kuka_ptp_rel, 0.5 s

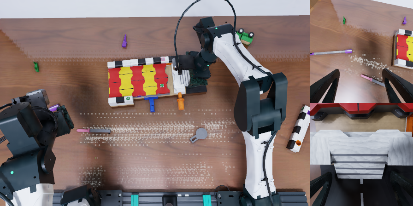R joints 15 138 118 -67 -19 -80, 449 -84 45, -4 32 -95, 100 8 -1, 88. L joints 17 48 45 -42 -1 0, 245 337 213, 69 25 -68, 33 -94 -1, 68. Camera 54 30 794, 35 2 -93, 0 -100 -2

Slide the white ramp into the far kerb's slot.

R: PTP_REL {A1 0.30, A2 0.00, A3 -0.13, A4 0.29, A5 -0.06, A6 0.24}
R: GRIP(87.4)
L: GRIP(67.5)
